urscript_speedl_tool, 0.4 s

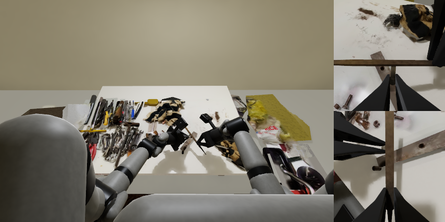R 150 657 434, -60 78 17, 71 42 56, 9. L 92 666 471, 77 49 41, 47 0 -88, 7. Base. Camera 738, 0 71 70, 100 0 0

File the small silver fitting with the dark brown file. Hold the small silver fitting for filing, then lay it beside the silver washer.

speedl(in_tool([-0.039, -0.002, -0.022, -0.02, -0.05, -0.03]), a=5) # right
rq_move(255) # right
speedl(in_tool([0.000, 0.000, 0.000, 0.00, 0.00, 0.00]), a=5) # left
rq_move(255) # left
set_base([0.000, 0.000, 0.000])
